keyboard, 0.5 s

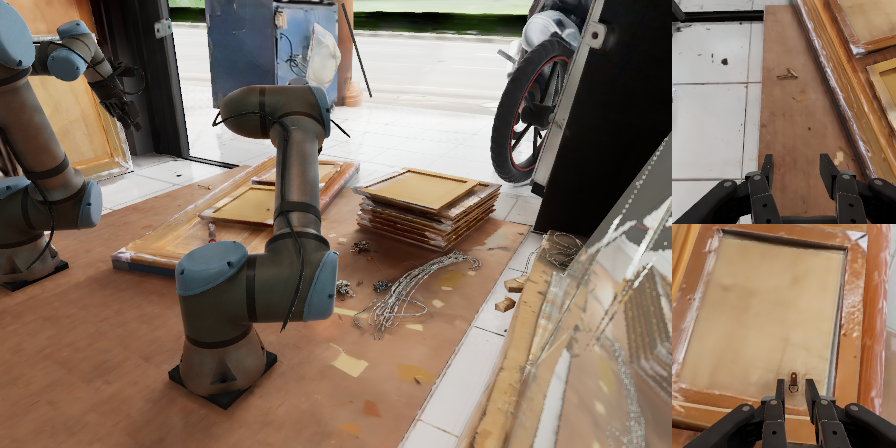R -110 468 1573, 4 94 33, 100 -1 -10, 23. L -640 293 1414, 22 90 36, 85 0 -52, 49. Camera 575, 0 41 91, 100 0 0

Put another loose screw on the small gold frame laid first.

R> d11 r5 s59 k3 e5 j2
